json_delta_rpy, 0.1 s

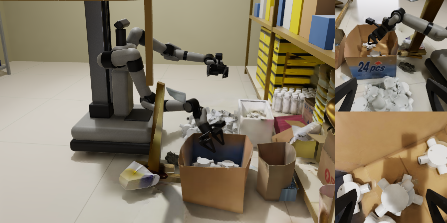R 550 -382 184, 59 -29 -75, -50 -86 -6, 88. L 538 105 426, -22 -94 -27, -97 22 4, 88. Camera 462 -1811 885, -11 93 -34, 99 11 0

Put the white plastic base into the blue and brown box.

{"right": {"position": {"x": 2.5, "y": 5.1, "z": 5.4}, "rotation": {"roll": 0.5, "pitch": -0.5, "yaw": -0.1}, "grip": 1.00}, "left": {"grip": 1.00}}
